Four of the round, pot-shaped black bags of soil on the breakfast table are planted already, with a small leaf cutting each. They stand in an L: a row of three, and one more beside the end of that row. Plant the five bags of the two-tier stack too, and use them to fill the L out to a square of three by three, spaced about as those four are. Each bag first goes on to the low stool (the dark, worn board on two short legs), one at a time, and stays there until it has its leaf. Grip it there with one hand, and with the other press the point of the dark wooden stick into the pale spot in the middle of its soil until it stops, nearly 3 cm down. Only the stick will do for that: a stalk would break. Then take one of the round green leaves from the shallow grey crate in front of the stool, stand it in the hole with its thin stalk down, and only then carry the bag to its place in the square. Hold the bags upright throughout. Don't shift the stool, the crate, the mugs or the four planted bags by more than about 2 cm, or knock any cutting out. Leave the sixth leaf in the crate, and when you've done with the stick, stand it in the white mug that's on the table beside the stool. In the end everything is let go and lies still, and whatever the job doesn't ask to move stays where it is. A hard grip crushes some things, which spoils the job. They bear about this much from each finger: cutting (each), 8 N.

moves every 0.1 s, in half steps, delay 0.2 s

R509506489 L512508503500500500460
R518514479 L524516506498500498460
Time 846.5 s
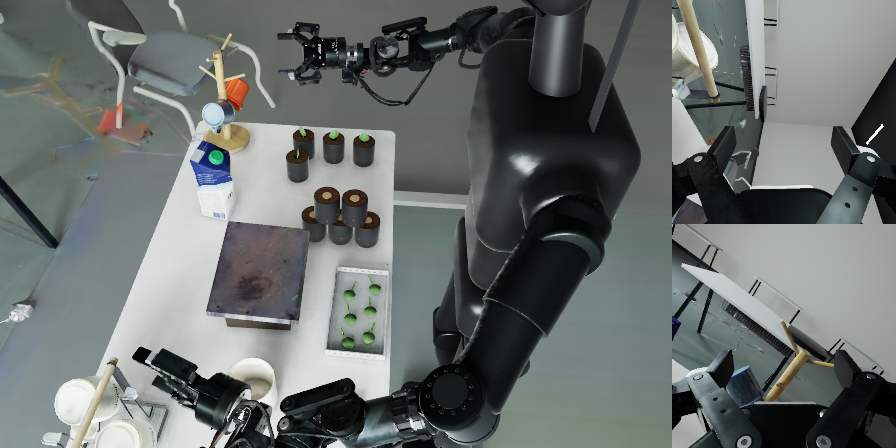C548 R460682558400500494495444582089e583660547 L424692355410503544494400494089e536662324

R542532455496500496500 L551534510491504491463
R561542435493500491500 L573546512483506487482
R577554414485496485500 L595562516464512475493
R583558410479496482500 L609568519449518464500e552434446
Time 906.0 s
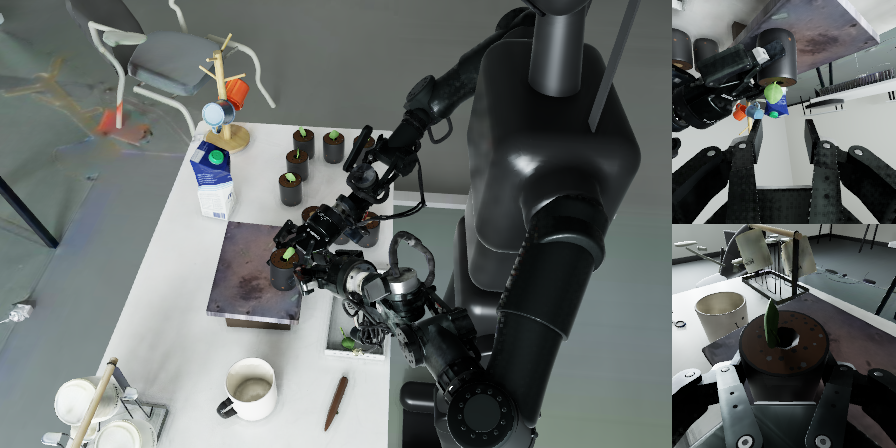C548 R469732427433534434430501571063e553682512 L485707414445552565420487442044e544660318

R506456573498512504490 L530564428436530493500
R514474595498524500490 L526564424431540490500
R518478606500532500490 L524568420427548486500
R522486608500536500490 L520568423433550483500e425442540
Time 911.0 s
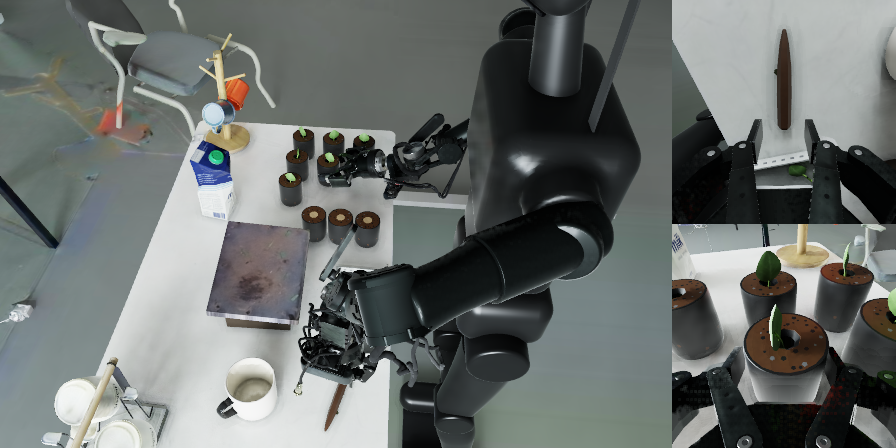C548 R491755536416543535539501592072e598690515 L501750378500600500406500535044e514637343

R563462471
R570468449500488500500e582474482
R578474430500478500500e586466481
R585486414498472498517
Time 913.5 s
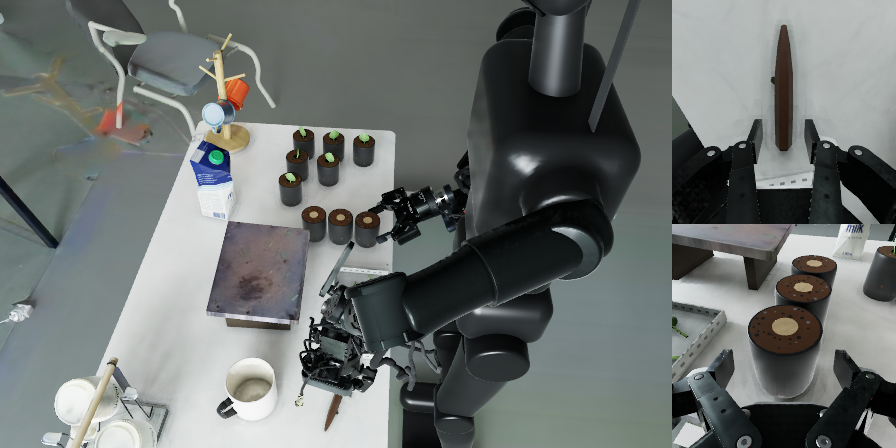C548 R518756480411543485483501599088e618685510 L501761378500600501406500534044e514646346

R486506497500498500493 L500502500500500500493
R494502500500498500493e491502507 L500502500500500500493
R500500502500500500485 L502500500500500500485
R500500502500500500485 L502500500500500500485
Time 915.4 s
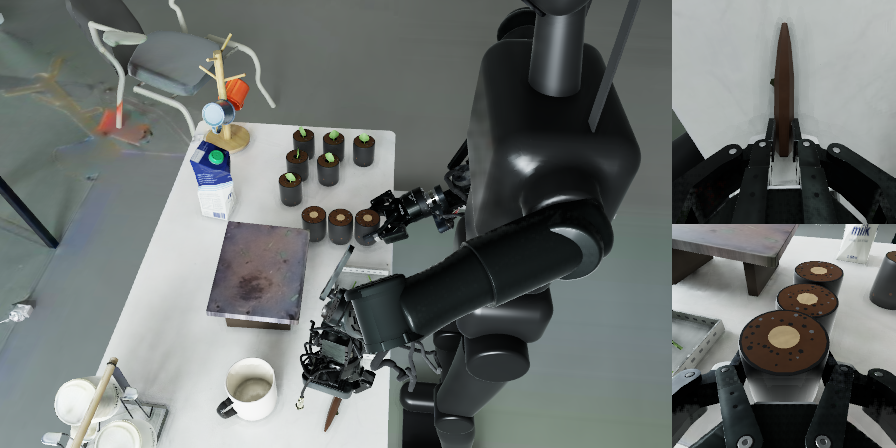C548 R514754478411543484483501598063e615686511 L501762377500600501406500535018e514646347

R502438450500488504490 L493430509502498502490
R474432428498480506490 L482416527513490511490
R453430412498472506490 L475410540521484518490
R428428402497466510490 L470406554536474529490
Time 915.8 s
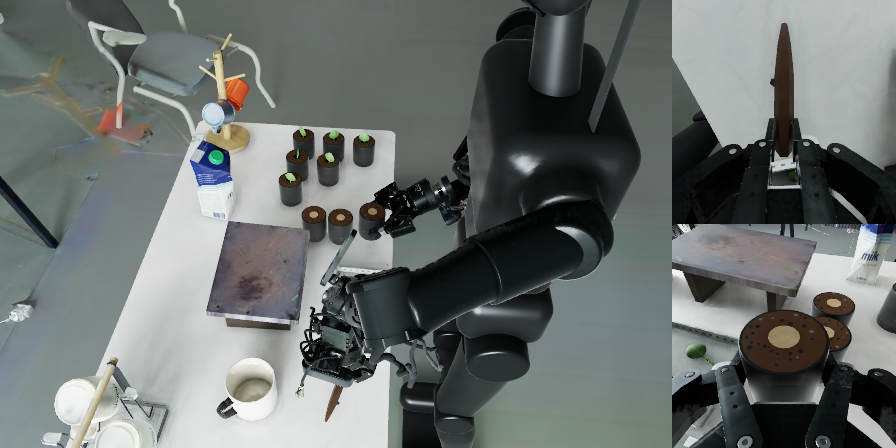C548 R515742471412543479477500597063e618683513 L501752379499600503406498533017e515639343

R418434399497466510490 L467404562551466536490
R408440398495466510490 L471402562562462533490e561488419
R402444400495464510490 L471402564570460530490e557502434
R395460409495466510490e356520493 L467404568574464526490
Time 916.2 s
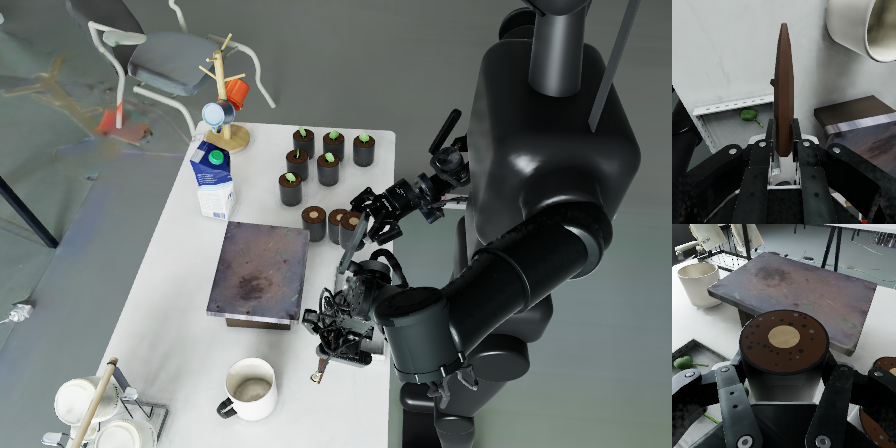C548 R502731451418539458454501589063e605689514 L494732392474592530405470510018e522634330

R391468413495468510490e349504486 L471410568577468520490
R397486432497474508490 L470414570579476514490
R404496444498482506490 L470418574583482511490
R426516466500490502490 L468428570576488508490
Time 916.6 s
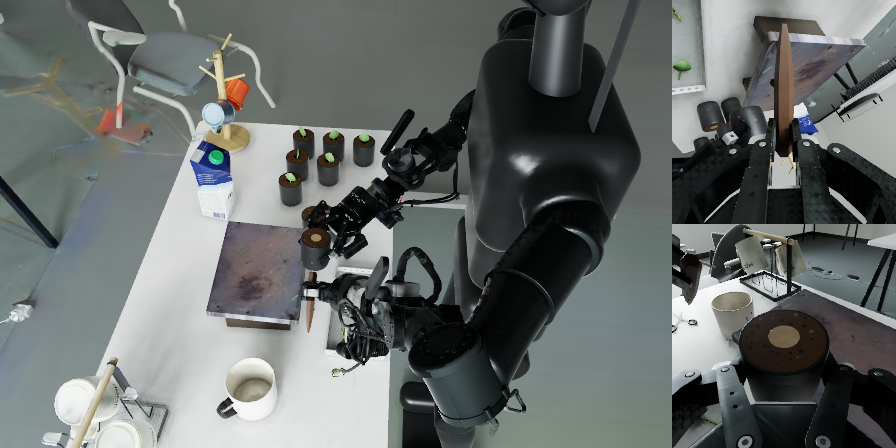C548 R482725433429534438435501576063e579692511 L487711408448557564415460466018e531638321

R445524480 L475438568568494505490
R473530492e461488487 L473448564552498502490e494574528
R489526493e474490496 L475458562538500501490e493566532
R496522496 L478478552524500500490
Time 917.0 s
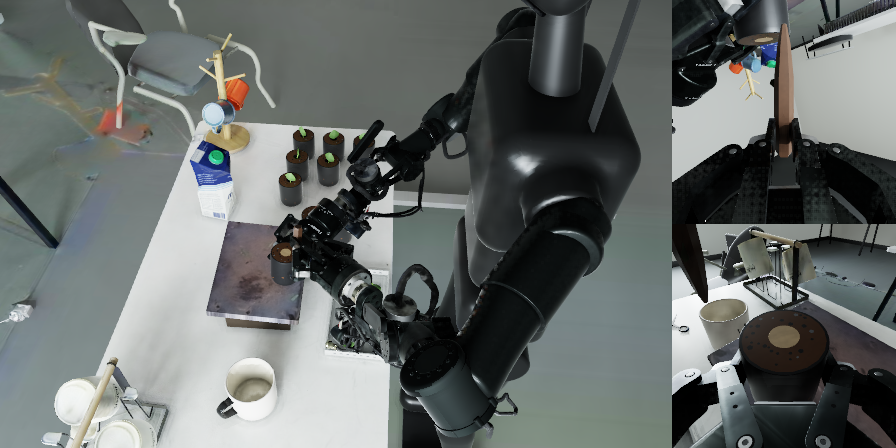C548 R469729427433533434430501571063e563691505 L480694422440514579420479443017e530649324

R496518498 L482500545514502499490
R498506494 L488510527506502498490
R502506496 L493518513
R504506498e491494507 L498512506e506518506
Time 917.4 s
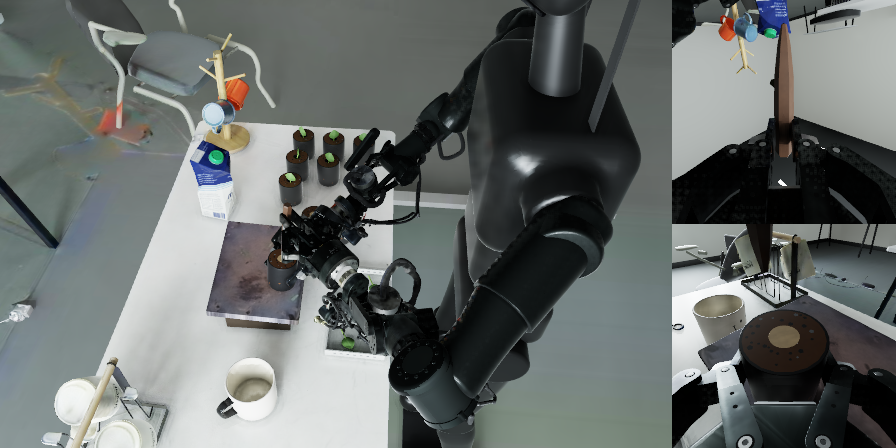C548 R467733426432532433430500571063e560689504 L475691431441501580420488441017e528659329

R504506498e491494507 L500506504e506514502
R504506500
R502506500
R502506500
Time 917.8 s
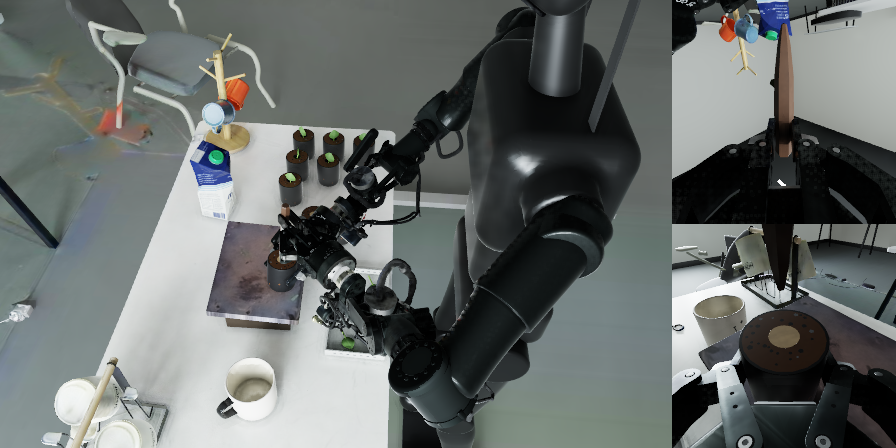C548 R467733426433532433430500571063e559689504 L474692432441501580420489441017e528661331

R502506500
R502504500
R502504500
R502506500
R502506500
R502504500
R502504500
R502506500
R502504500 L498510498
R502504500 L496520498
R502504500 L496528498
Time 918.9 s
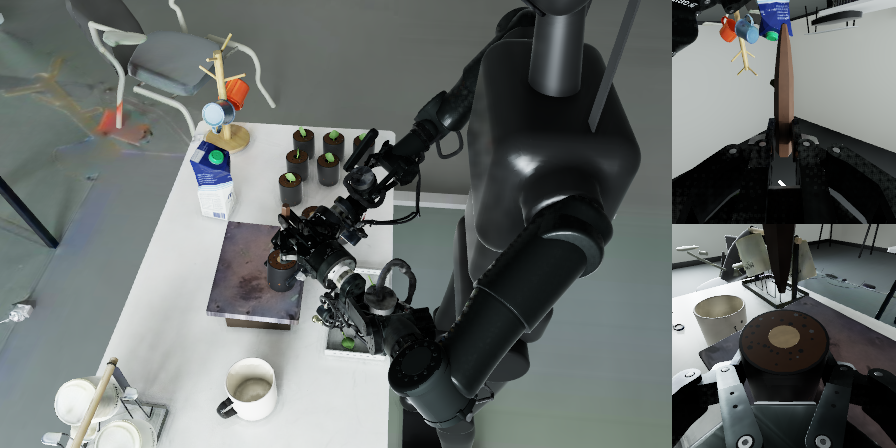C548 R467733426433532433430500571063e559689504 L474693433441501581420489441017e528661331

R502504500 L498530498
R502504500 L498532498
R502504500e487490511 L498532498
R502504500e485488513 L498534498
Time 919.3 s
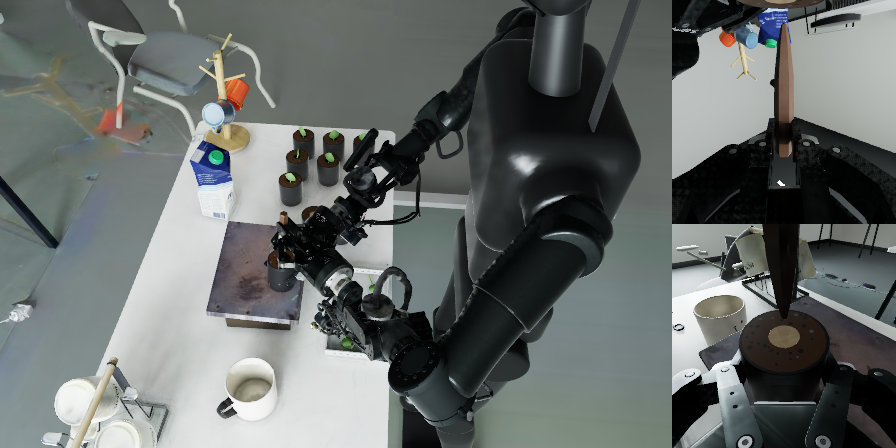C548 R467733426433532433430500571063e559689504 L473698432441501580420488441017e529664332

R504504500 L498534498e511526511
R504504500 L500532498e511524509
R502504500 L500528496
R502504500 L498524496
